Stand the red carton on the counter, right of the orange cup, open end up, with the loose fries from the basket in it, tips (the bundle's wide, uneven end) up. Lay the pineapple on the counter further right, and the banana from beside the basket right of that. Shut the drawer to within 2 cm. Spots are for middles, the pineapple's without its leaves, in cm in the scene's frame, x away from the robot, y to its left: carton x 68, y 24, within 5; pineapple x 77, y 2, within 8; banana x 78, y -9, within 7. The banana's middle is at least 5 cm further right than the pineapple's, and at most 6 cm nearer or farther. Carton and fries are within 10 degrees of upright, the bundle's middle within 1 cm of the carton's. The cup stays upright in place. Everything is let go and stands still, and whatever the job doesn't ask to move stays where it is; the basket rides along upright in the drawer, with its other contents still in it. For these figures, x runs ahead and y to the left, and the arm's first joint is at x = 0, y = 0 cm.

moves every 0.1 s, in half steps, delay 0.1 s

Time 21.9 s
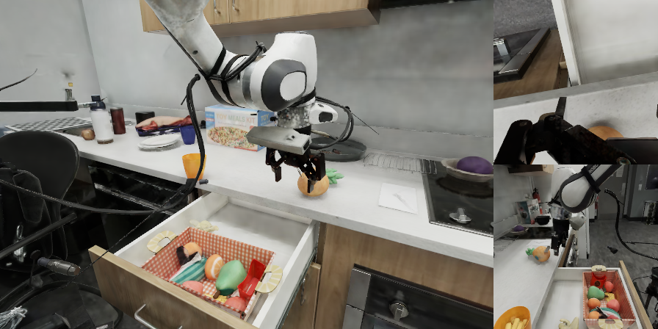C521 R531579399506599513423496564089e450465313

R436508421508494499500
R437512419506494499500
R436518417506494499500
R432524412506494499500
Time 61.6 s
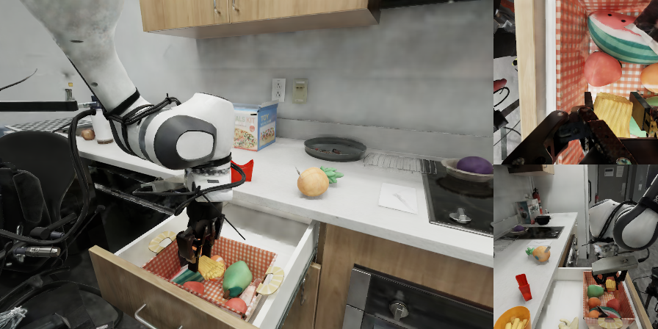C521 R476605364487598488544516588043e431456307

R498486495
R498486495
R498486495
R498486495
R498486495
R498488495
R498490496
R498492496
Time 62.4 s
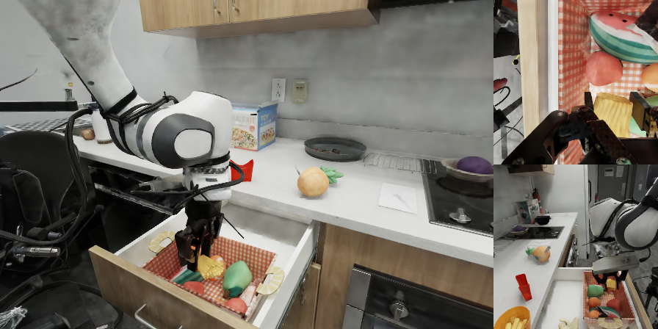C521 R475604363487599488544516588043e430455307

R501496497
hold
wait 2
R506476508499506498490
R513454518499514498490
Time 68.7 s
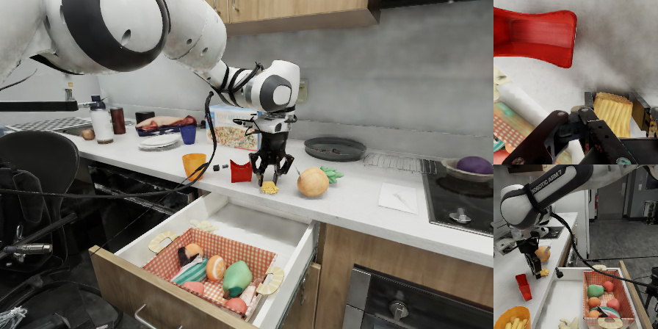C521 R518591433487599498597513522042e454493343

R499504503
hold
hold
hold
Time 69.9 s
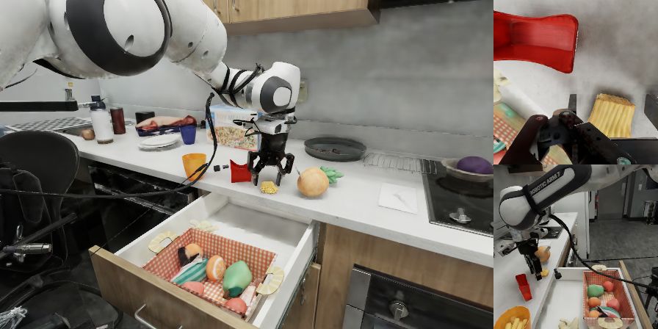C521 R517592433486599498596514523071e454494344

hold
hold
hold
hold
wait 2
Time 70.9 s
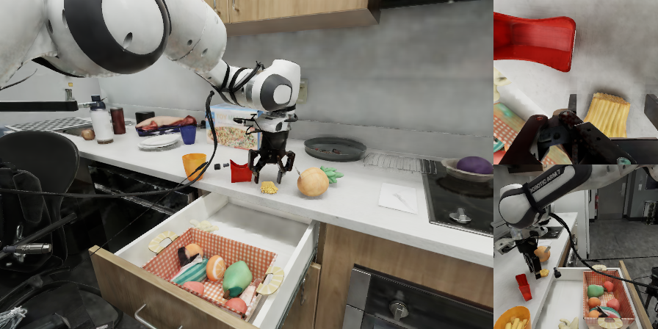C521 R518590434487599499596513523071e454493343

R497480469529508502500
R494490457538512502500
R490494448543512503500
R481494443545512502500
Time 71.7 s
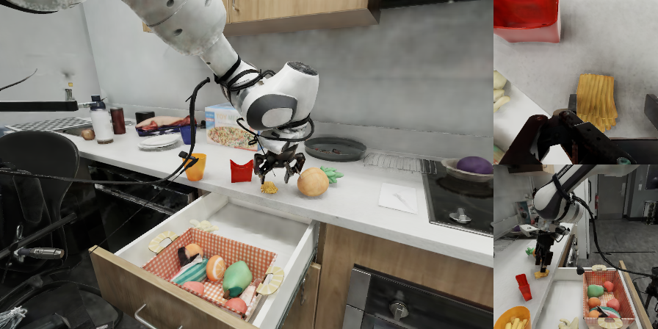C521 R522587428489591541599505515071e453475327

R476490452543512498500
R478488455543510498500
R479494468536508497500
R481500482528506498500
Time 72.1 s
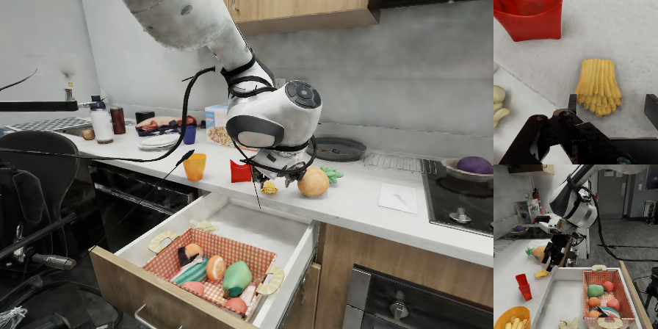C521 R522586421494578562600502508071e453470319

R483506501517502499500
R482508515511500500500
R485508524
R489510525
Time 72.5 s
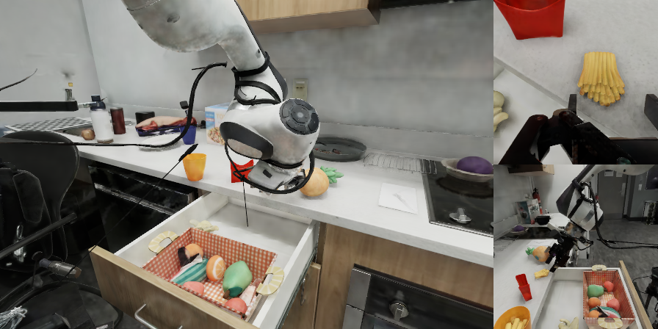C521 R520587419496572570600500506071e455470315

R492514526
R496516526
R497516528
R499514531
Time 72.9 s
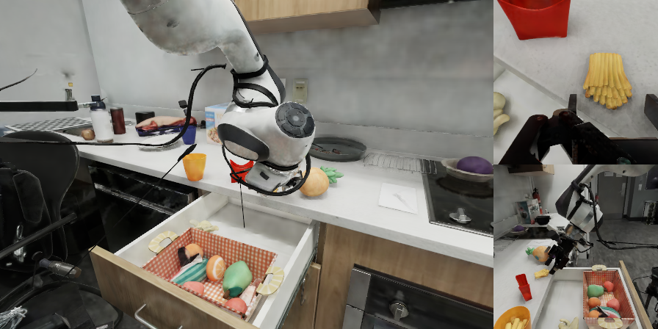C521 R519589420496572570600500506071e455470316

R502510530
R503506527
R503504527
R503502525
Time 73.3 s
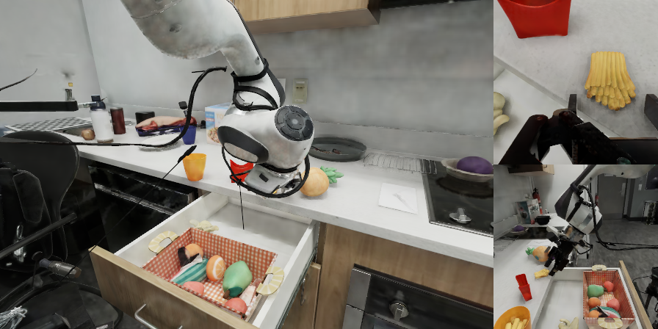C521 R519590421496572570600500506071e456471317

R503502525
R502502523
R502502523
R502502523
R502502523
R502502523
R501502522
R502502514
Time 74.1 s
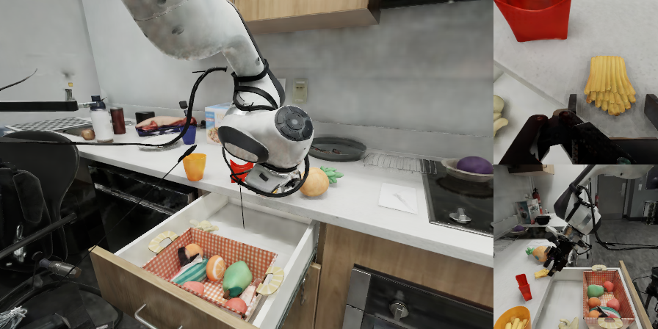C521 R519590423495571570600500507071e457472317

R503502507
hold
hold
hold
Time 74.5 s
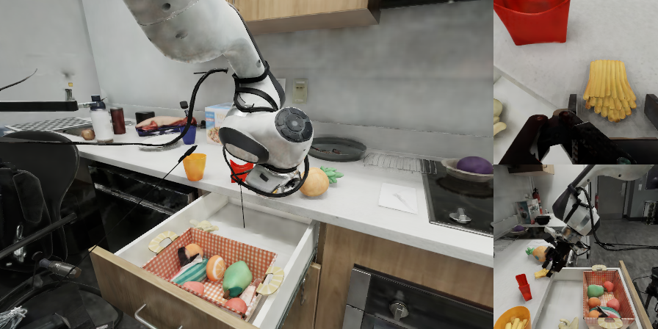C521 R519591424495571570600500507071e457472318

hold
R500498500500500500460
R500498500500500500460
R499498498500500500460
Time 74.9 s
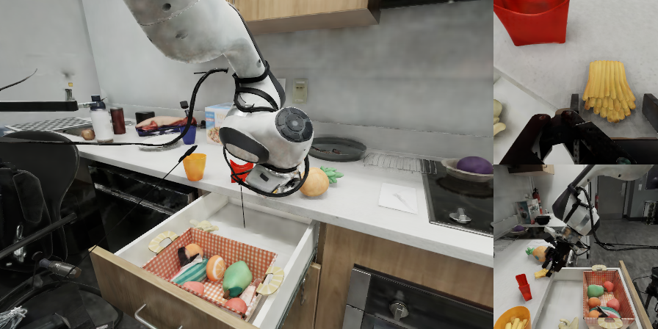C521 R519590424495571571600500506062e457473318

R499498498500500500460
R499500498500500500460
R499500498500500500460
R499500498500500500460
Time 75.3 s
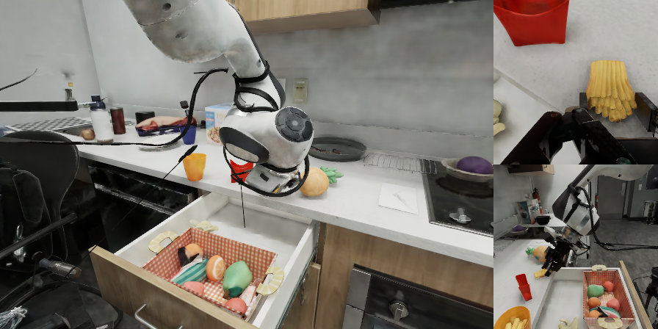C521 R519590424496571571600500506052e457472318

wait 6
R497486499
R497472499
R497448499500488489490
R497426497501478478490
R494398496501468469490
R490380493501462464490
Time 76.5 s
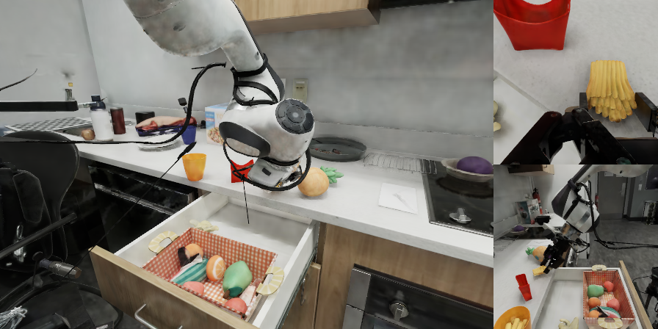C521 R521585425497570571599493511052e456471317

R483406488501436443490
R479442483501412420490
R477478478500400408490
R477498478499422430490
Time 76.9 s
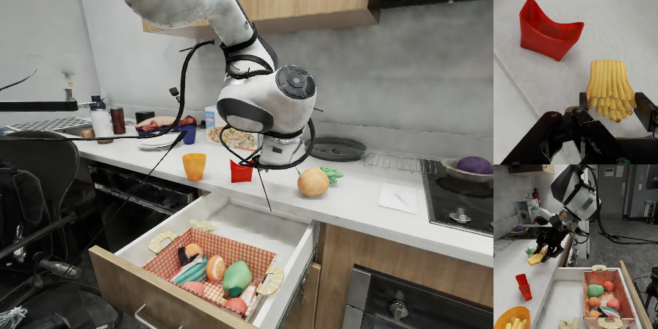C521 R522571427498569572584461539052e451466314

R480502480499416424490
R482498484500406412490
R483496486500398403490
R484498485499420426490
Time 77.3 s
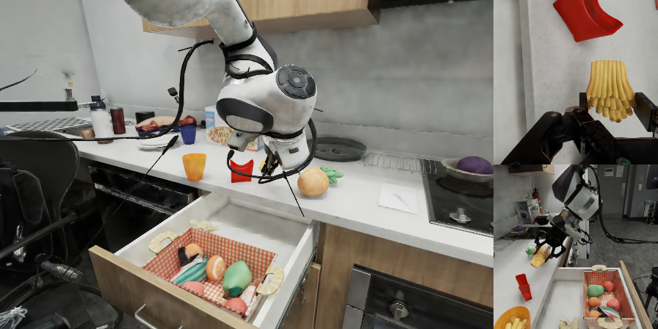C521 R521572426497569572537434565052e451466313

R487500486500418421490
R487500486500408412490
R488500488500400403490
R490502487499422424490
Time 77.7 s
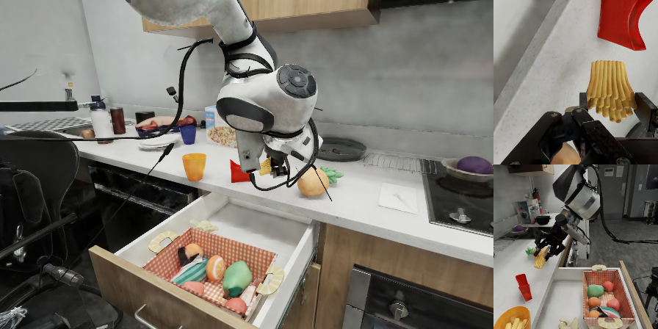C521 R520571426496569572476429567052e452466311

R492504486501418419490
R485500496500436436490
R477496504499450450490
R464488518497458460490
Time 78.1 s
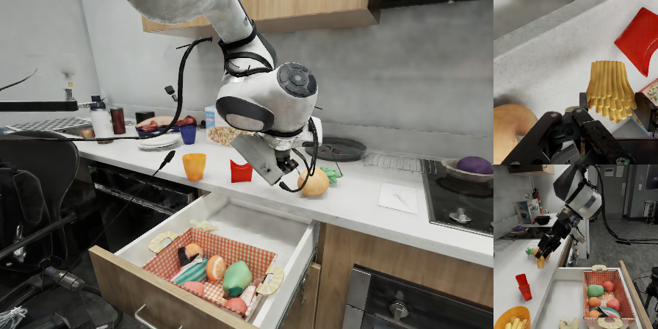C521 R519570426496569572431446547052e452466310

R453480528498458461490
R447474533497458460490
R446468535497458460490
R447464537498458457490
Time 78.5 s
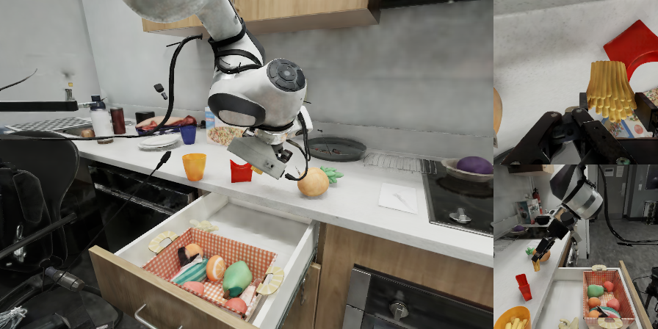C521 R513568431493569572414460531052e451465311

R448462536498458457490
R450464536499460459490
R457468530499462463490
R467474524499470468490
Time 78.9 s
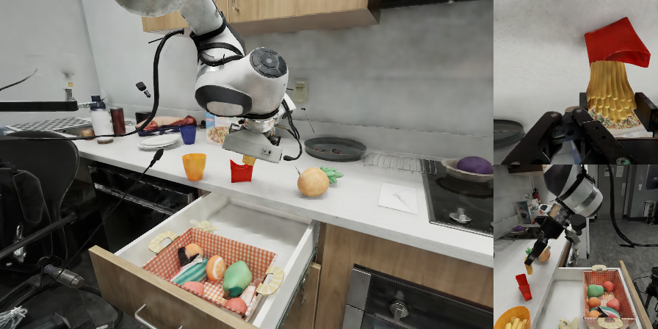C521 R505563438492569572403477512052e448464312

R474482520498474472490
R477490517498478477490
R481494515497480479490
R484496514496484482490
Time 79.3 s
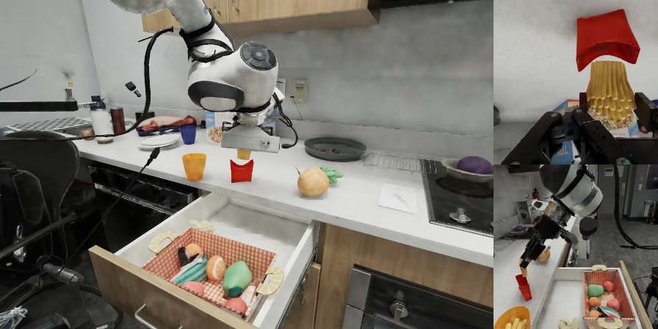C521 R500561442491569571401488499052e447464313

R486496513497486484490
R491498509499490487490
R492500510499488487490
R490502511499488487490
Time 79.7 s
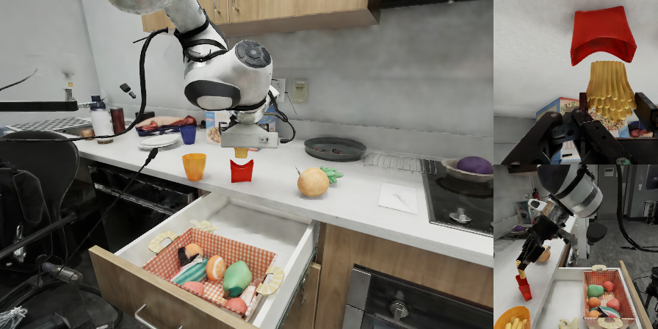C521 R498561444491570571400494494052e446464314

R491504513499488487490
R493504510498492490490
R497504508497494493490
R501504506497496493490
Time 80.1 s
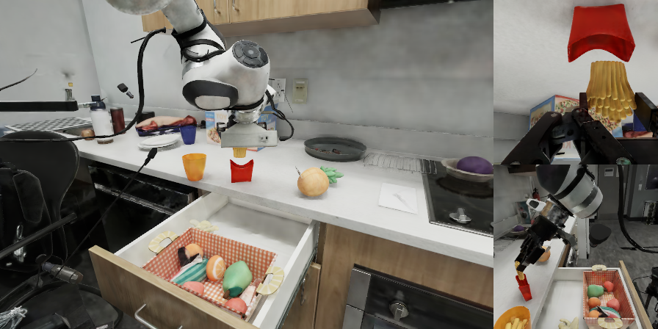C521 R497561445491570571401498490052e446464314

R502504504498496495490
R502504504498496495490
R502504504
R502504504
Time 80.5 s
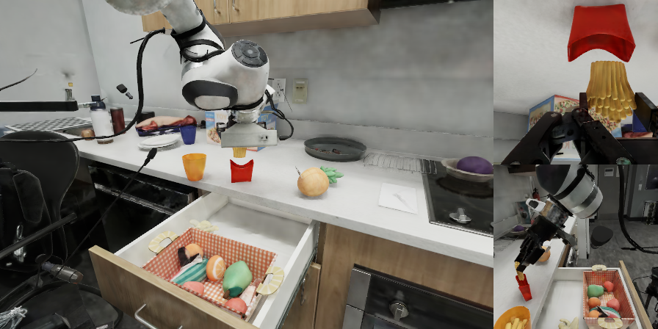C521 R497561445491570571401498489052e446464314

R502504504
R502504504
R502502504
R502502504
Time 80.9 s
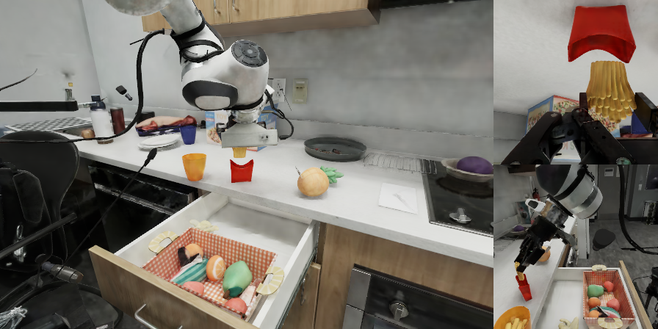C521 R497561445491571570401500488052e446464314

hold
hold
hold
hold
hold
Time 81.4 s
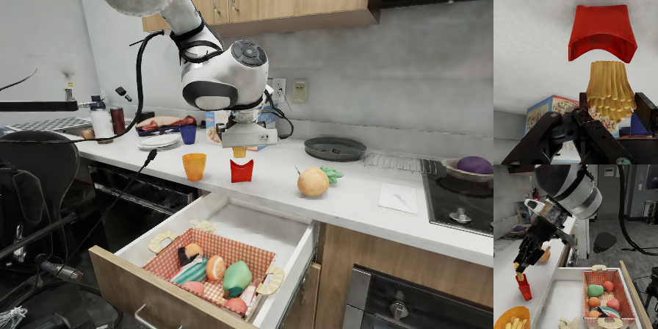C521 R497561446491571570401501487052e446464315

hold
hold
hold
R501512502
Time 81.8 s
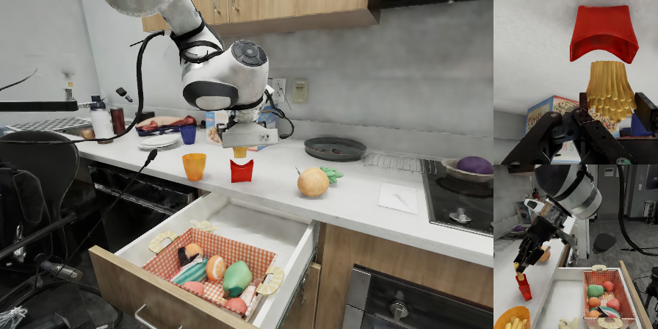C521 R497561446492571570401501487052e446464315

R501524502502498499490
R503530501
R502532504
R500530504
R500526504
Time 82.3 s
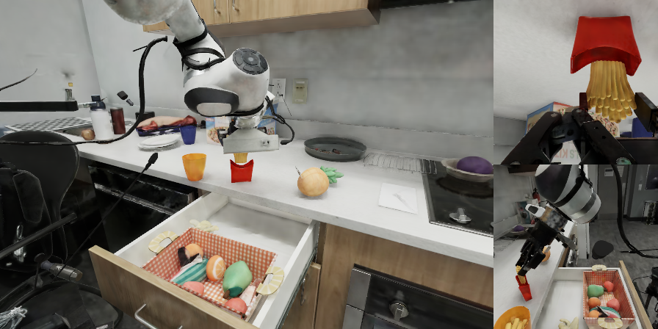C521 R497566445491572569401501487052e448466316

R498516505
R498512505
R498510505505498498490
R496510506
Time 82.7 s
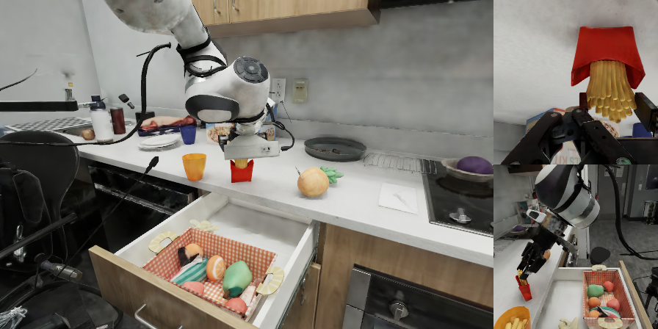C521 R498570445491572569401501487052e450467317

R496512506
R498514505
R497512503
R499506503
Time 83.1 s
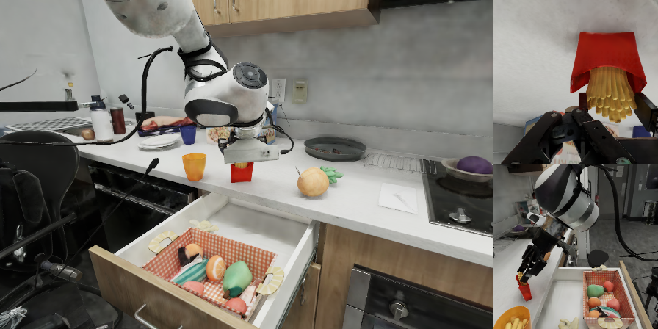C521 R497572445492572569401502487052e451468318

hold
R499494503
R499492503
R499494503
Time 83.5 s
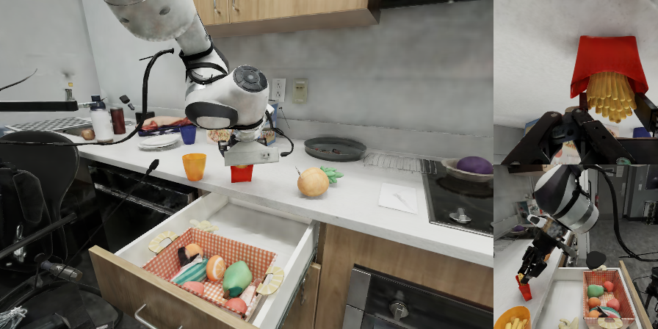C521 R497573446492572569401502486052e452469318

R499494503
R497494503
R496494502
R496494502
R498496501
R498496501
R498496501
R498494501
R498494501
R498496501
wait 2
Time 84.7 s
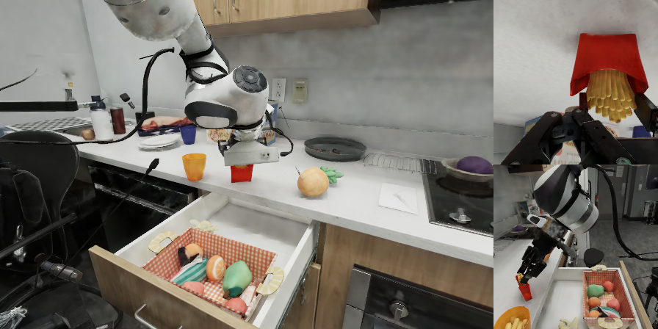C521 R497573446492571570401502486052e452469318

hold
hold
hold
hold
hold
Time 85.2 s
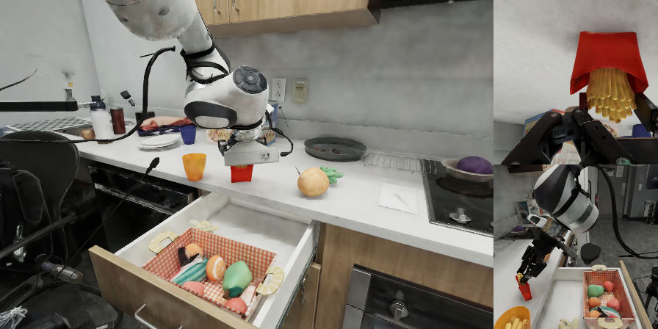C521 R497573446492570571401502486052e452469318

hold
hold
hold
R499500498500500500514
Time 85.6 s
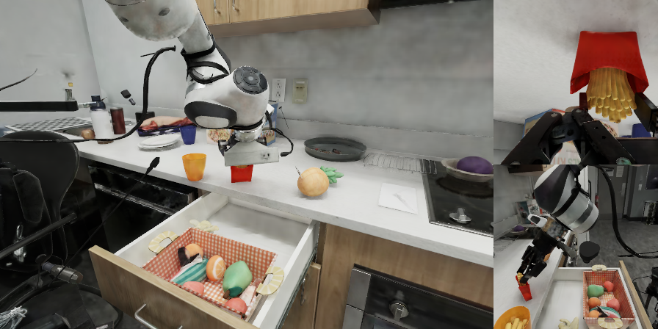C521 R497572446492570571401502486052e453469318

R499500498500500500512
R499500498500500500512
R499500498500500500506
hold
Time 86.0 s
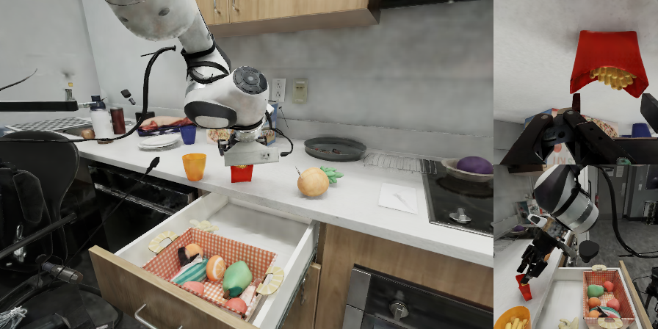C521 R497572446492570571401502486064e453469317

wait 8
R501490487
R502478475
R498470461497496499500
R491464451495492498500
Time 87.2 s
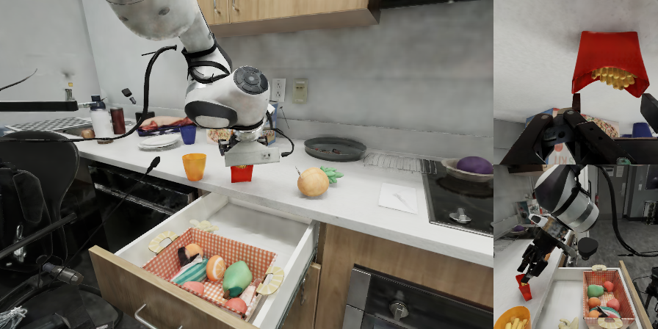C521 R499572445492570571401503487064e452468316

R467478447489482496500
R447494445486472493500
R430514442480462489500
R424526438476456487500
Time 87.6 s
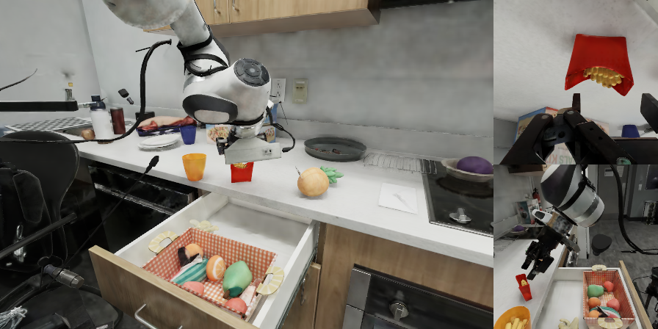C521 R495570440488572569402505479064e449465314

R425530435476452485500
R424532433476452485500
R424530433476452485500
R426530433474452486500
